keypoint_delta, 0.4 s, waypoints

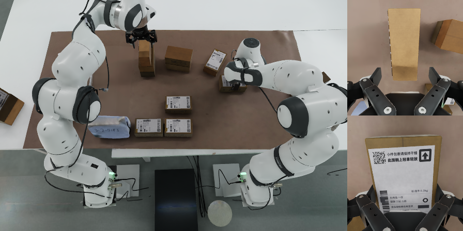R 327 1106 642, 0 100 0, -5 0 -100, 85. L -167 913 745, 0 100 -2, 100 0 3, 88. Camera 1135, -1 93 37, 100 1 0

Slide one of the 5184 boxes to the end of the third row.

R500500500498500459502500541 L500509501504500505495499503
